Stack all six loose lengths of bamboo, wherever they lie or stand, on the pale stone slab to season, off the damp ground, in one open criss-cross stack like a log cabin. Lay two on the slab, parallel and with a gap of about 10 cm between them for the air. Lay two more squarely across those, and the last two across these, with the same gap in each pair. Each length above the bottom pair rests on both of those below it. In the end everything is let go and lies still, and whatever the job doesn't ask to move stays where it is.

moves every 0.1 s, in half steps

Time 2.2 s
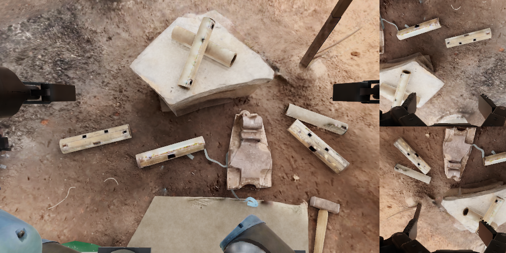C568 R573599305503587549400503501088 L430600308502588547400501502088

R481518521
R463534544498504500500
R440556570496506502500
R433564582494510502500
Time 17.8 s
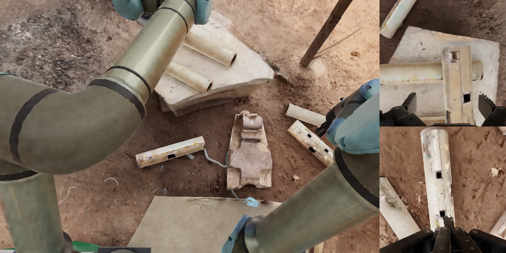C568 R615719330498600503418500442000 L475669398502600500419502559088

R508510495500498500540
R515520489500496500540
R523534481500494500540
R523542477498492500540
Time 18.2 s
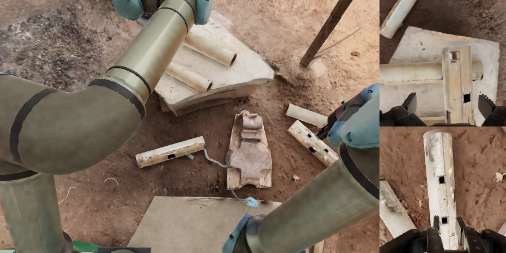C568 R617722328498600503420500441026 L475669398502600500419502559088

R528554476498488500540
R528562474498486500540
R521570481500490500537
R513574487500494500525
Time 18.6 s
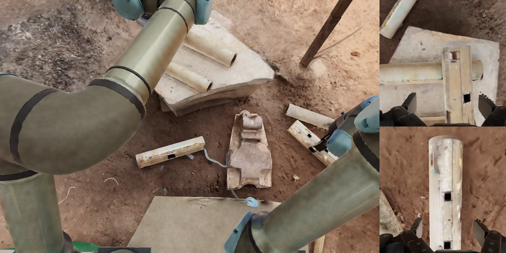C568 R623734324498600502424500435081 L475669398502600500419502559088

R502570496500496500513
R500562498
R498550502
R498544502
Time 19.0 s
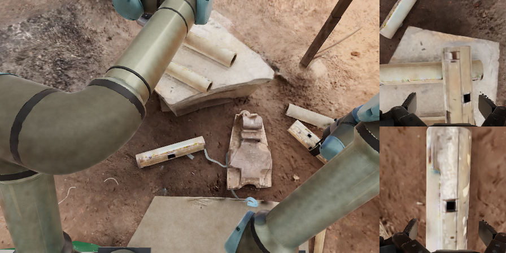C568 R623745324498600502425500433088 L475669398502600500419502559088

R498536502
R498530500
R498512500500500500460
R498498500500500500460
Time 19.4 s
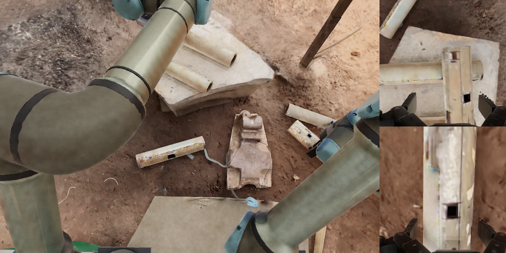C568 R623750323498600502425500433078 L475669398502600500419502559088

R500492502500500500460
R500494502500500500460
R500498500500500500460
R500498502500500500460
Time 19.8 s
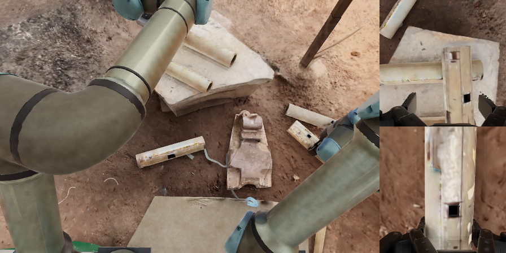C568 R623749323498600502425500433061 L475669398502600500419502559088

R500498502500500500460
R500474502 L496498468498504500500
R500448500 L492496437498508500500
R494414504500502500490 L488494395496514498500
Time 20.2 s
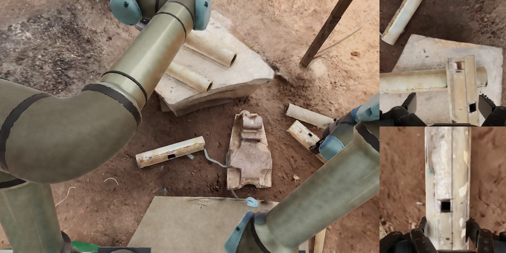C568 R623743324498600502425500434057 L474669391502600499421502561088

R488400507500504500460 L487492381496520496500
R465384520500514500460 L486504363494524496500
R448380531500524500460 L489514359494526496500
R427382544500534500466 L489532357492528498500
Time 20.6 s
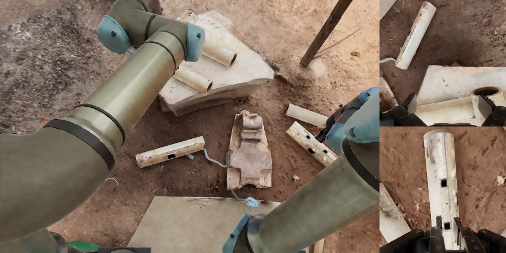C568 R618726327498600502421499439019 L472670370504600495429506570088

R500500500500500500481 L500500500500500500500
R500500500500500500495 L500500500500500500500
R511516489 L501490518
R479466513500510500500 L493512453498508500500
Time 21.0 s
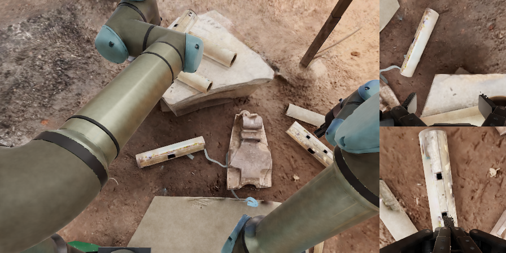C568 R614720329498600502417500444000 L471672363504600493433508573088

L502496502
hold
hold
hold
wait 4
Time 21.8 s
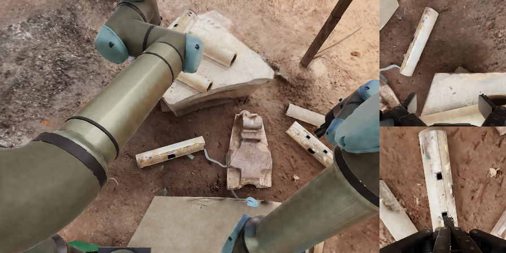C568 R615720329498600502417500444000 L471672363504600494433507574088

R506508492500498500540
R515514485500496500540
R524524473500492500540
R528530470500490500540
